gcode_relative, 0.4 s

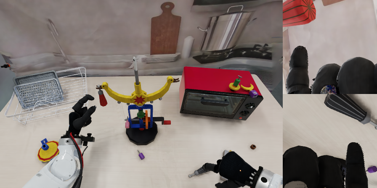R 265 -252 78, -14 37 -92, -93 -37 0, 42, tips -15 -128 196, -8 -186 194, -4 -127 90, 6 -125 86, 10 -127 69. L 481 188 244, 29 -82 50, 95 33 -1, 33, tips -30 137 190, -23 174 183, -11 134 94, -1 132 80, 10 126 67. Camera 95 -10 697, 69 2 -72, 0 -100 -3

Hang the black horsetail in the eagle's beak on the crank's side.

T1 G91 G1 X-3.8 Y-8.2 Z-5.8 A2.1 B0.4 C-1.1 S40.6
T2 G91 G1 X0.0 Y0.0 Z0.0 A0.0 B0.0 C0.0 S35.5
